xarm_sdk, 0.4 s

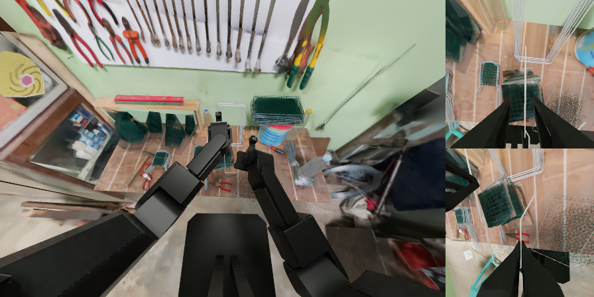R 458 -48 189, 32 27 -91, -11 -94 -32, 1. L 573 42 197, 36 0 -93, 7 -100 3, 36. Base. Camera 218 23 733, 50 1 -86, 1 -100 -1
right.set_servo_cartesian([457.8, -47.7, 189.4, -160.5, -16.0, -12.4])
right.set_gripper_position(12)
left.set_servo_cartesian([573.2, 41.8, 197.4, 178.2, -20.8, 4.9])
left.set_gripper_position(309)
base.move(0.0, 0.0, 0.0)

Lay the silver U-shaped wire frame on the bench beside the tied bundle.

right.set_servo_cartesian([457.7, -47.6, 189.3, -160.5, -15.9, -12.3])
right.set_gripper_position(0)
left.set_servo_cartesian([573.9, 36.1, 192.7, 177.7, -20.4, 4.7])
left.set_gripper_position(280)
